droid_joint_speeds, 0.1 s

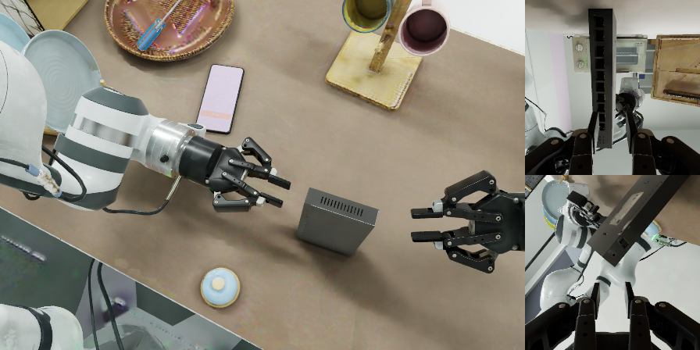R joints -5 7 5 -126 64 83 3, 404 -115 202, -41 88 -23, -62 -46 -63, 30. L joints -13 6 6 -151 -98 92 -25, 395 87 111, 6 -100 -1, 100 6 -1, 31. Camera 155 -4 760, 36 18 -92, 45 -89 0

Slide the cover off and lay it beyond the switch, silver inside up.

[0.00, 0.00, 0.00, 0.00, 0.00, 0.00, 0.00, 0.66, -0.03, -0.12, -0.17, -0.19, -0.32, 0.13, 0.09, 0.36]
